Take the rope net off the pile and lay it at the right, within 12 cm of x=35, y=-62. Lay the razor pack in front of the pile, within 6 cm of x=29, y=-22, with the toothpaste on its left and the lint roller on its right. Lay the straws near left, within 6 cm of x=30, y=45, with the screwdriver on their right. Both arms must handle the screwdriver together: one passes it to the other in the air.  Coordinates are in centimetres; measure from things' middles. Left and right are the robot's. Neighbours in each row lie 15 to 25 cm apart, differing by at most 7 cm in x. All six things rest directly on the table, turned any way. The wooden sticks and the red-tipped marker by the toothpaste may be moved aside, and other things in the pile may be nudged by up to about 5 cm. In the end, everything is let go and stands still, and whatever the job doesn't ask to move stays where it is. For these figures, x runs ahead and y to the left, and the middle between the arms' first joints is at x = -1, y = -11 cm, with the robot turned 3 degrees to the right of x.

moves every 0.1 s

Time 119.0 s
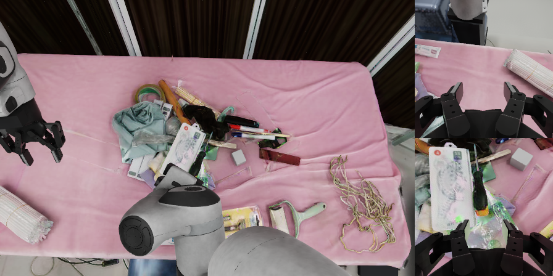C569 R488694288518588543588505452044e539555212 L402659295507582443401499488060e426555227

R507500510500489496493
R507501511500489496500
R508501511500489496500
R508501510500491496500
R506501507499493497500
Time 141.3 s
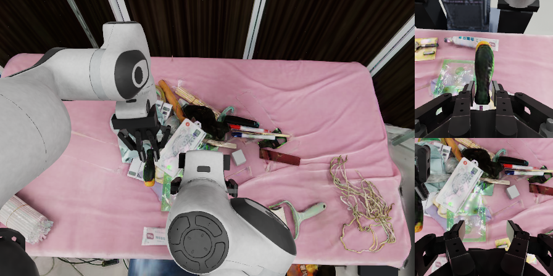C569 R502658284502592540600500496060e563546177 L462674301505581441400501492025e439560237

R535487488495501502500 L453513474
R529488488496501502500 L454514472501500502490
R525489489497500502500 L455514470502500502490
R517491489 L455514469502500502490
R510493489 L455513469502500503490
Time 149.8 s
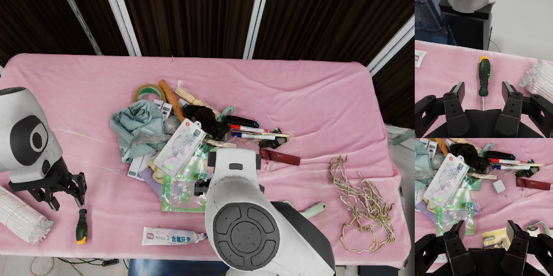C569 R513655281501594535600501494060e571548170 L408687272509581442401499484055e426553224

L500478509
L501491508
L501499507
L501503506
L501503507
L501503507
L501503507
L500503507
L500503507
L500503507
L500503507
L500503507
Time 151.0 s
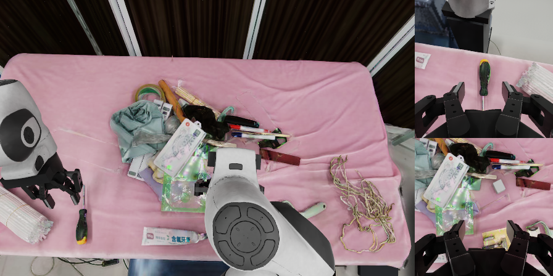C569 R513655281501594535600501494060e571548170 L408682273508582443401499483055e427552220

L500503506
L500504505
L500505503
L501505502
L501504502
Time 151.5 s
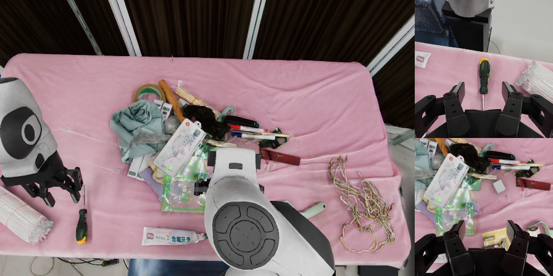C569 R513655281501594535600501494060e571548170 L408682273508582443401498484055e427552221

L501503502
L501503502
L501503502
L501503501
L500503501
L500502501
hold
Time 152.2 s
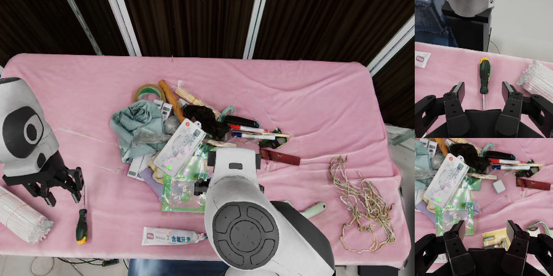C569 R513655281501594535600501494060e571548170 L408683274508581442401498484055e427552222

hold
hold
hold
hold
hold
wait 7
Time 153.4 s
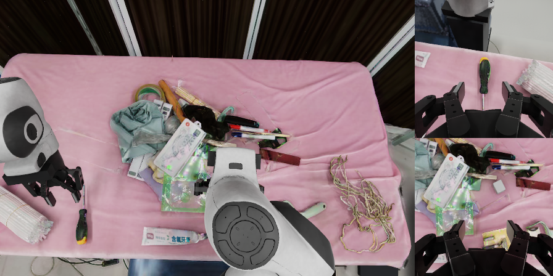C569 R513655281501594535600501494060e571548170 L408683274508581442401498484055e427553222

hold
hold
hold
hold
hold
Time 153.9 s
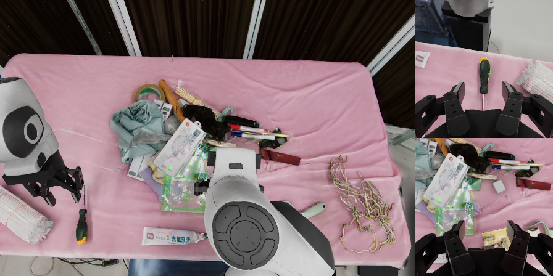C569 R513655281501594535600501494060e571548170 L408683274508581442401498484055e427553222

done
